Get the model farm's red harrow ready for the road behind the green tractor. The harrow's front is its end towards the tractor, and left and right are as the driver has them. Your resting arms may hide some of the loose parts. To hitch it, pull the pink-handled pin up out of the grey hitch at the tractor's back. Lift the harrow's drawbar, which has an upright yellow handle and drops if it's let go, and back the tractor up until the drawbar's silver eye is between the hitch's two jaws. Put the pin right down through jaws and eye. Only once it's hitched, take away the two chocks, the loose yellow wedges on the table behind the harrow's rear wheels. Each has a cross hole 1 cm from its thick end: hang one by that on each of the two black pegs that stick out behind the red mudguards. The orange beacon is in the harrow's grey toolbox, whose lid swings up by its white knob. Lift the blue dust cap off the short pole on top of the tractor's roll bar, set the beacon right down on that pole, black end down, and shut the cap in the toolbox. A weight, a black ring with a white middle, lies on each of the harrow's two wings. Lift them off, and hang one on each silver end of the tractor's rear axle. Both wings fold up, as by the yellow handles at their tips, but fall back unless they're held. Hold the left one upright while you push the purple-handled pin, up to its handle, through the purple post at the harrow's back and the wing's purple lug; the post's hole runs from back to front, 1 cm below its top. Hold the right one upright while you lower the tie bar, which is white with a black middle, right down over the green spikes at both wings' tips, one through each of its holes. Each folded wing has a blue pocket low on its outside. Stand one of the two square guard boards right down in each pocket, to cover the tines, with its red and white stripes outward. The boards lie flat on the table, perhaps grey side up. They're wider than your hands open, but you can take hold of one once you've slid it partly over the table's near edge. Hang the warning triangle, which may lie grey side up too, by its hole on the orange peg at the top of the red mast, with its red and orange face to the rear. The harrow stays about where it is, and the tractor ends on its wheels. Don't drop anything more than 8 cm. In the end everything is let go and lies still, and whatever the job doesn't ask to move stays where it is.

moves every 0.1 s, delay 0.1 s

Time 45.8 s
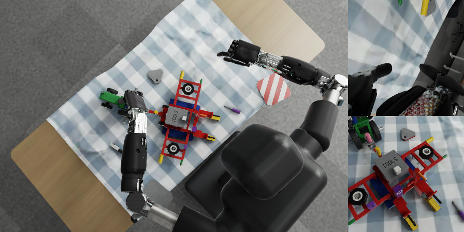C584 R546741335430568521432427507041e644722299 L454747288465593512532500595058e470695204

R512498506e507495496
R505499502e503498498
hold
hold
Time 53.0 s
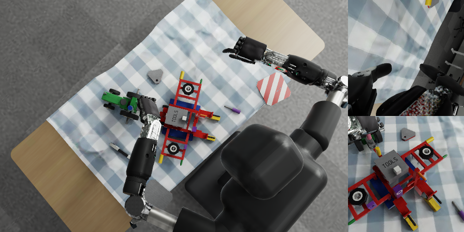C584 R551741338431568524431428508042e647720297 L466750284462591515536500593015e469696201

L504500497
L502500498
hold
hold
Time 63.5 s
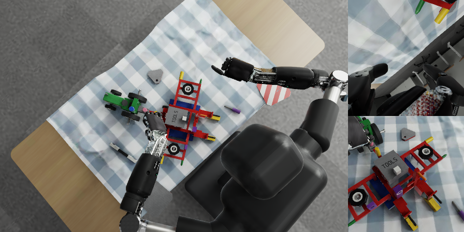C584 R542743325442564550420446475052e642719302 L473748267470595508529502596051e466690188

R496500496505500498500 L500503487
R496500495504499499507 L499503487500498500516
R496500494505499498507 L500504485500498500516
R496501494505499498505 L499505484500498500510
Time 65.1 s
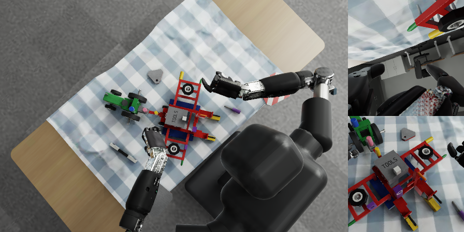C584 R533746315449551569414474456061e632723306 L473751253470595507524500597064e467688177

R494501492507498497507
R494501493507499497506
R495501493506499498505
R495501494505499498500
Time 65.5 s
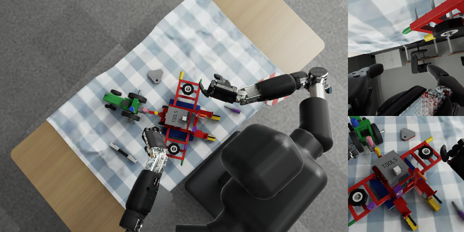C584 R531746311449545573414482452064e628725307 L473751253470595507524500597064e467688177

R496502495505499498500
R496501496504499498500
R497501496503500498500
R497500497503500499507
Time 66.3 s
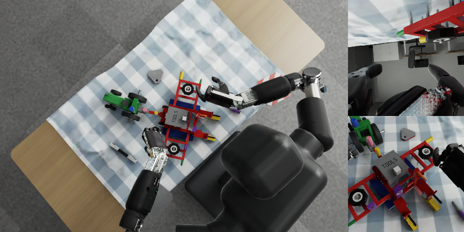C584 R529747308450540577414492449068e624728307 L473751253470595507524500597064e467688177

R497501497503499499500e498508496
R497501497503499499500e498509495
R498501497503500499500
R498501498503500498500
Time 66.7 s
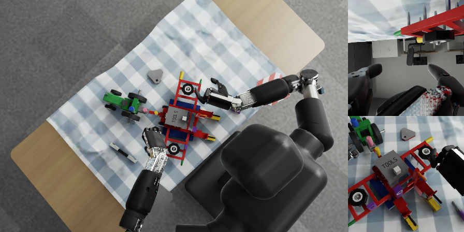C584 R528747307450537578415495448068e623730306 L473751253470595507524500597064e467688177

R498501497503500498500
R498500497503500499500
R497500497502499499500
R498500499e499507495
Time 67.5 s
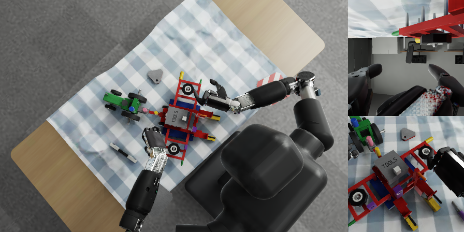C584 R526747306451535580415500447068e621733305 L473751253470595507524500597064e467688177

R494501499501500500496 L506500498500499500496
R489503499 L511500495
R487504499 L514500494
R486504500 L513500494
R486504500e488513493 L513500495
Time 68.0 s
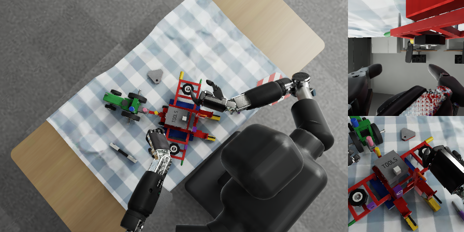C584 R522748305451534580415500447068e618735304 L477751251470595507523500597064e467688177

R489503499e491513492 L511500495
R491504500499500500493 L511500495
R490505500500500500493 L512501495
R490505500 L513501495
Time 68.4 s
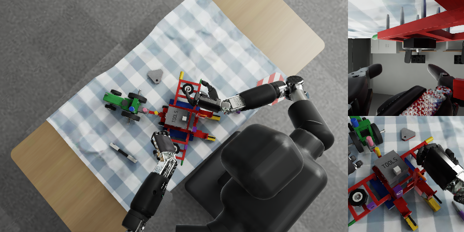C584 R518750305450534580415500447065e614739302 L482751249470595507523500597064e467688177

R490506499 L515501495
R490506500e491510492 L515500494
R490506500e492510491 L514500495
R493506500 L510500497
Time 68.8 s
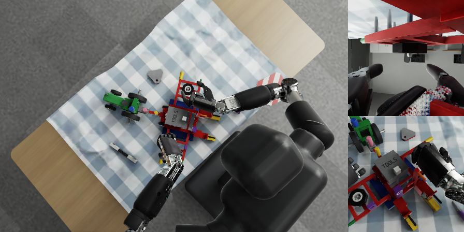C584 R513751305450533580415500447063e610741301 L487751246470595507522500597064e467688177

R500500500500500500500 L500500500
R500500500 L500500500
R502502500
R503498500
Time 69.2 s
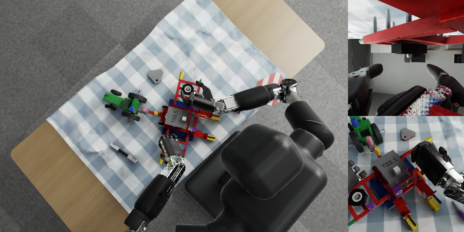C584 R513751305450533580415500447063e610742300 L488751246470595507523500597064e467688177

R503499501
R501500502
R501501502
hold
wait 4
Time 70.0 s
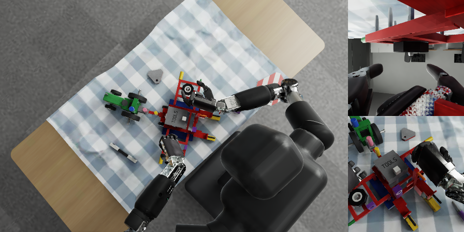C584 R514751305450533580415500447063e610742300 L489751246470595507523500597064e467688177

hold
R498502499 L504501498500500500480
R496503499499500499500 L509501497500500500480
R495503498 L510501496500500500492
R496502498 L507501497
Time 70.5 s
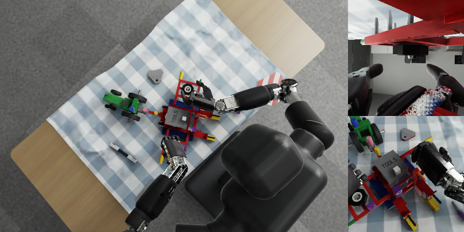C584 R513752305451534580415501448063e610742300 L491751245470595507522500597045e466689178

R497503498 L506501498500500500511
R498504497e499506494 L507501498500500500511
R498505497e500507493 L507501498500500500506
R499507497 L506501498
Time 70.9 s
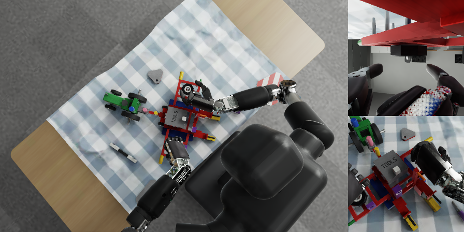C584 R512752306451533580415500448063e609743299 L494752244470595506522500598048e466689179

R500508497 L505501499
R500509497 L505501499
R500510496 L504502499
R500500500500500500500 L500500500
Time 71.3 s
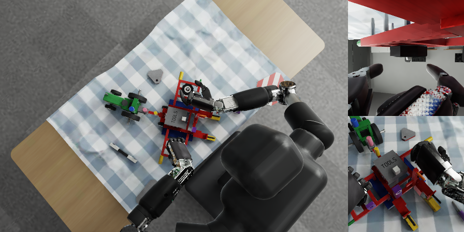C584 R512753306451533580415499448063e609743299 L496753243470595506522500598048e466690180

R500500500 L500500500
R499500498
R499498497
R499497498
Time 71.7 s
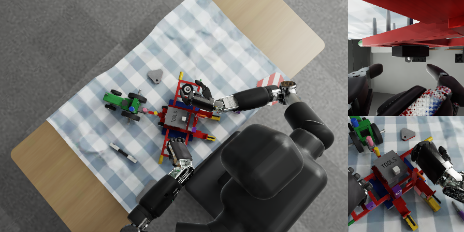C584 R512752306451533580415500448063e609743299 L496753243470595506522500598048e466690180

hold
hold
R499494500500496500505 L502498499500500500519
R500491501500492501505 L503496498500501500519
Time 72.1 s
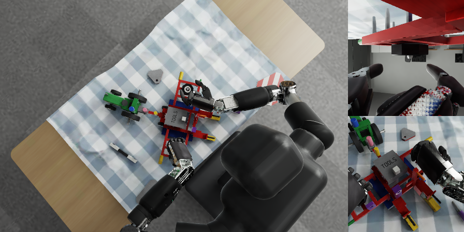C584 R512751306449534579416499446063e610742300 L496753243470595506522501598056e466690180

R501492502501487501505 L502497499501501500511
R501495500501484501500
R502498501502484501505
R501499500502484502505
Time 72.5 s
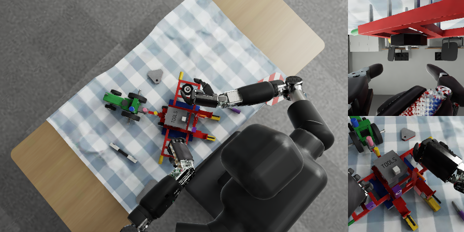C584 R512749306434532568428499431063e614738303 L497752243470595507523500597063e466689180

R501501500501483501505
R501501500501483501500
R501500501501484501505
R501500500501484501505
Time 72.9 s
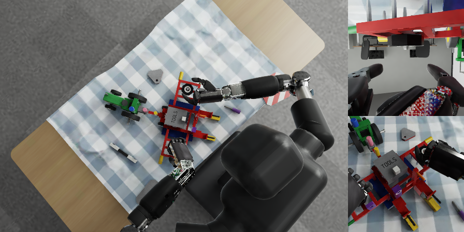C584 R512749305418529549448499414065e617733306 L497752242470595507523500597064e466689180

R500501500502484501506
R500503500502484501505
R500505500501486501505
R501506500500490501500
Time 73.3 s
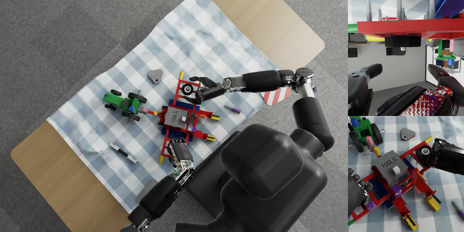C584 R512749304408527528471500404067e618730308 L497752242470595507523500597064e466689180

R500504500500495500500
R499504501500499500496 L500502500500500500494
R499505500 L500504500500500500494e500498504
R499506499 L500504500e500498505
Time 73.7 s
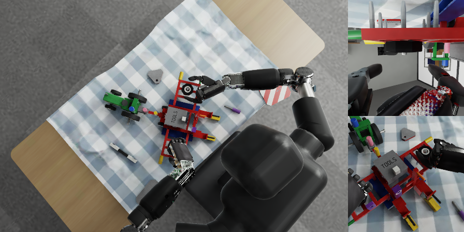C584 R512751304406526522477499403068e617729308 L497753242470595507523500597064e466689180

R499506499 L500502502
R499505499500499500495 L500503502
R499505499500499500495 L500503501
R499505500 L500503500
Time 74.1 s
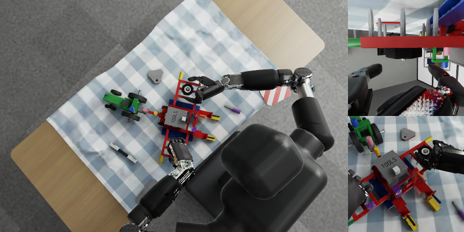C584 R512753304406526522477499403066e617730308 L496754242470595507523500597063e466689181

R499504499 L500503500
R499504499 L501503501
R499504499 L501504501
R500504499 L500504501
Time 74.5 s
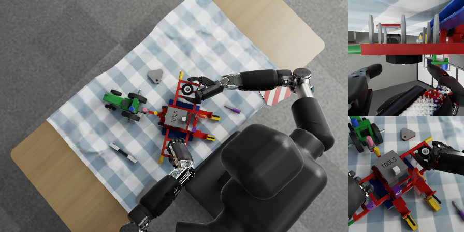C584 R511754304406526522477499403066e616731308 L497755242470595507523500597063e466690181

R500504499 L500504500
R500505499 L501503500
R500506499 L501503501
R500504499500500499468 L500502501500500500471
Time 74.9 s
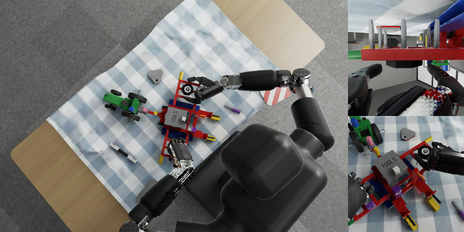C584 R511756305406526522477499403066e616731307 L497756242470595507523500597063e466691181

R500502499500500499468 L500501500500500500471
R500501499500500500489 L500500500500500500490
R500501499500500500489 L500500500500500500490
R500501499500500500489 L500500500499500500490
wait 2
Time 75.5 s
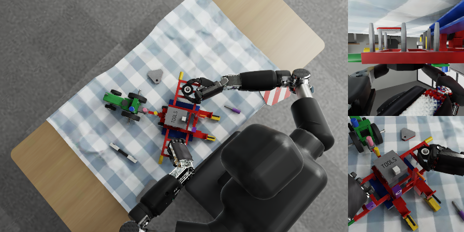C584 R511756305406526522477500403047e616731307 L497756242470595507523500597047e466691182

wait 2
R500495499 L500494501
R500489499 L500488501
R500486501 L500486501
R498485502499501500490 L496487501503499499490
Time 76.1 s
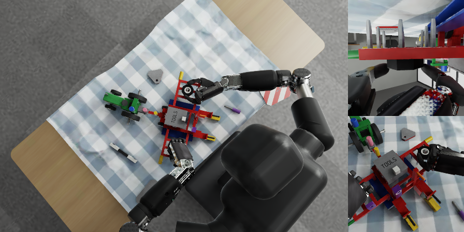C584 R511754304406527523476500403040e616731308 L497754242470595506523501597047e466689181

R497486499497500499500 L493487502504499497490
R496484500496501499500 L491487501503498496490
R496485501497502500500 L492488501503498497490
R500500500500500500500 L500500500500500500490
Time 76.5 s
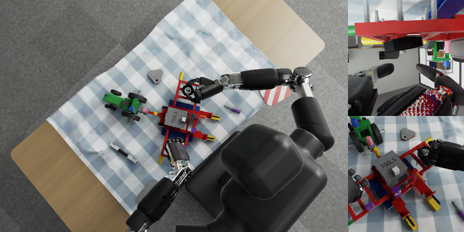C584 R510749304407530523475496403032e616730308 L494749243474596509521496598047e467687177

R500500500500500500500 L500500500500500500490
L499498501
R499496501 L498497501
R499497501
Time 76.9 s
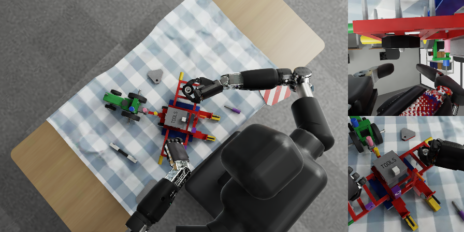C584 R510750304408531523475496403032e616730308 L494748243475596510521496598047e467687176

R499497501
R499498501
hold
hold
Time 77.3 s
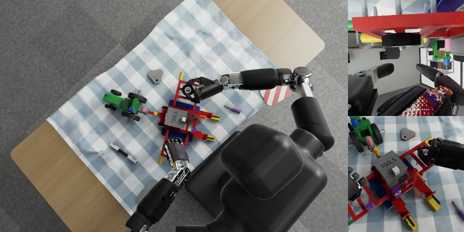C584 R510749304407530523475495403032e616730309 L494748243475596510521496598047e467687176

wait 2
R500500500500500500540
R500500500500500500540
R500500500500500500528
R500500500500500500512
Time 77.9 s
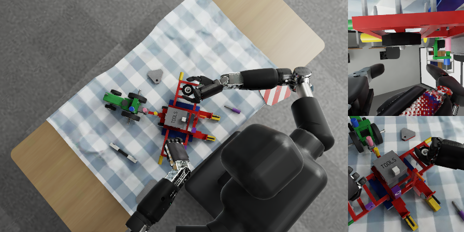C584 R510749304407530523475495403064e616730309 L494748243475596510521495598047e467687176

R500500500500500500507
hold
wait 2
R501501500500500499500
R502503500500499497500
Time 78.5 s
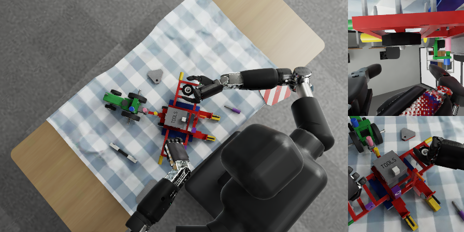C584 R510749304407530523475495403070e616729309 L494748243475596510521495598047e467687176

R502504501501499496500
R503504501501499496500
R503505501501499496500
R503505500501499496500
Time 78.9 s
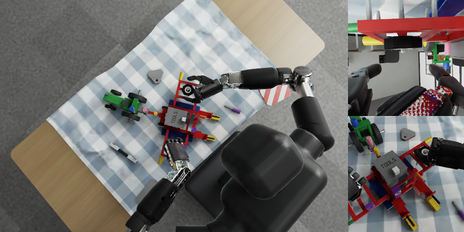C584 R511750304409535522476497403070e616729309 L494748243475596510521495598047e467687176

R503505500501500496496
R503505501501500497500
R502504500
R501505500501499498494
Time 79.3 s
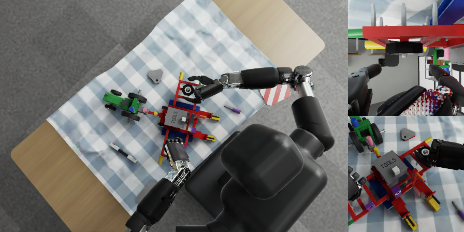C584 R512752304410538522476499403070e616728309 L494748243475596510521495598047e467687176

R501505500500499498494
R501505500
R501505500
R501505499
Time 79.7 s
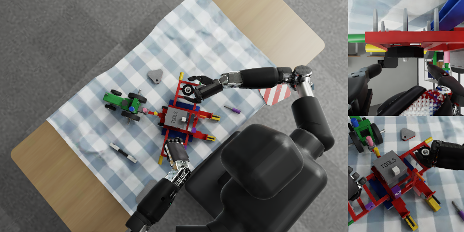C584 R512753304411539521477499403067e616728309 L494748243475596510521495598047e467687176

R501505499
R501505499
R501505500
R500506500
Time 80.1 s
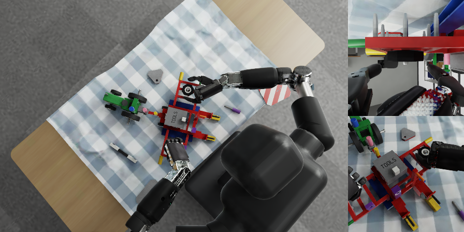C584 R512754304411539521477499403067e616729309 L494748243475596510521495598047e467687176

R500506499
R501506499
R501505499
R501504499
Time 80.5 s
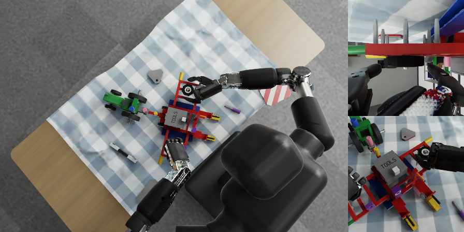C584 R512756305411539521477499403067e615729309 L494748243475596510521495598047e467687176

R501502499
R501502499
R501502499
R501502499
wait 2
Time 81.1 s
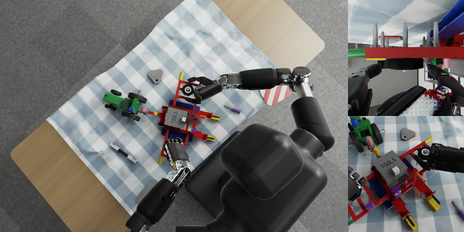C584 R512757304411540521477499403067e615729309 L494748243475596510521495598047e467687176

hold
R500500500501500500467
R500499500501500500467
R500499500500500500489
R500499501500500500489
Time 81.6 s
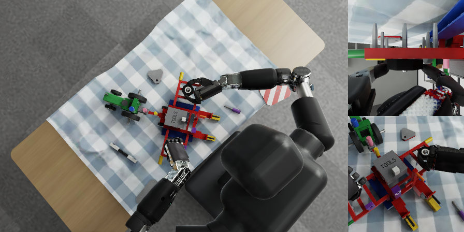C584 R512757304411540521477500403047e615729309 L494748243475596510521495598047e467687175

R500499501500500500489
hold
R500494501 L495500501503498497490
R499488501 L491499502506497494490
R498486501 L490500501505496494490
R495488501499501500490 L491501501504496494490
R492488502498502499490 L491501502504497494490
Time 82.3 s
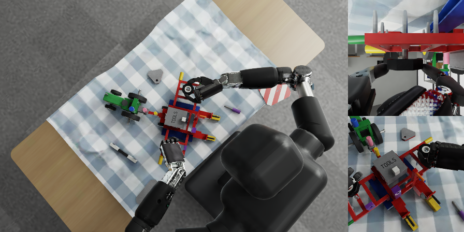C584 R512753304411540521477500403047e615728309 L491748244482597516516487598047e467687171

R490488502497502499490 L490501501505497494490
R490488502497502499490 L491501501505497494490
R493492502 L494501500503497496490e502507490
R491497502497502500490 L494501501502498496490e502508492
